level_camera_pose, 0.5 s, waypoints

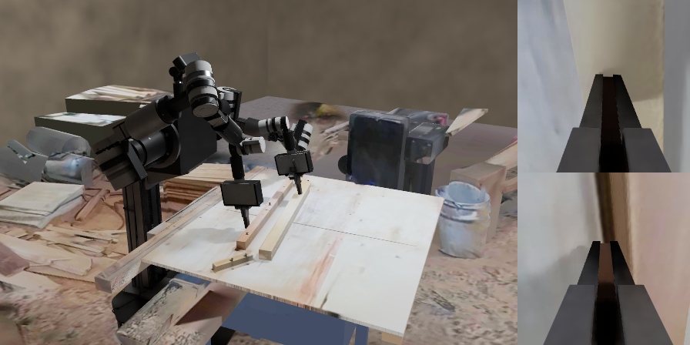R -42 781 1588, 15 99 -7, 89 -17 -42, 0. L 171 760 1857, 22 97 -11, -88 25 41, 0. Camera 809, 0 34 94, 100 0 0
R489695647515599493589483458000 L543690714522597489412525541000

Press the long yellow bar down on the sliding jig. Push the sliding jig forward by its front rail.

R496695644515599492589483458000 L548690712522597490412524541000
